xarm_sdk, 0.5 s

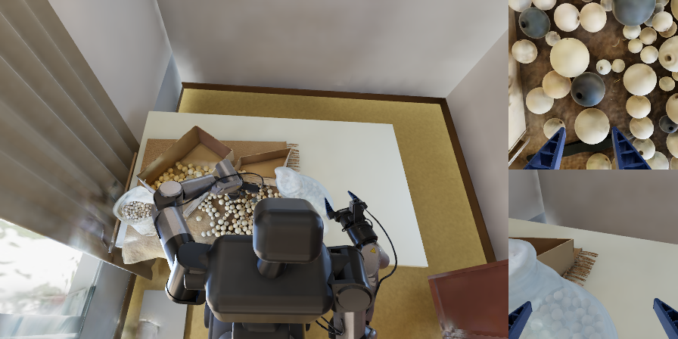R 334 -305 236, 92 29 -28, 31 -95 2, 101. L 432 136 40, 18 -8 -98, -98 7 -19, 37. Camera -102 42 1315, 46 0 -89, 2 -100 1
right.set_servo_cartesian([334.1, -305.0, 236.4, 176.2, -73.6, 21.4])
right.set_gripper_position(850)
left.set_servo_cartesian([431.9, 136.2, 39.6, -169.1, -3.5, -94.9])
left.set_gripper_position(315)

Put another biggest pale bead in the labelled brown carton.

left.set_servo_cartesian([431.4, 137.0, 29.9, -169.4, -3.4, -94.9])
left.set_gripper_position(308)
